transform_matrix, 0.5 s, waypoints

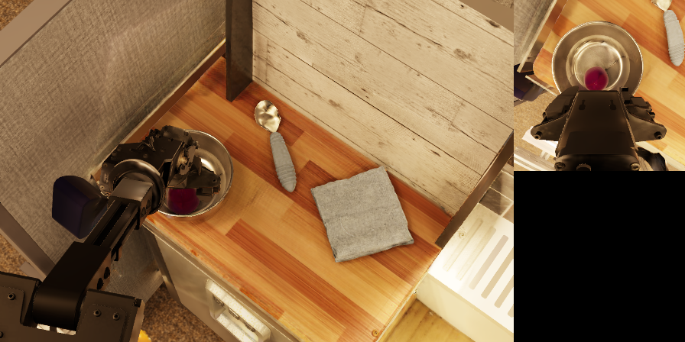R 234 124 69, 16 11 -98, 55 -83 0, 48. Camera 29 -156 843, 33 26 -91, 63 -78 0
matrix: 0.816 0.554 0.164 0.234 0.543 -0.833 0.109 0.124 0.197 0.000 -0.980 0.069; gripper: 0.048

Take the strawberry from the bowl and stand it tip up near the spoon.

matrix: 0.832 0.533 0.157 0.235 0.522 -0.846 0.107 0.129 0.190 -0.007 -0.982 0.067
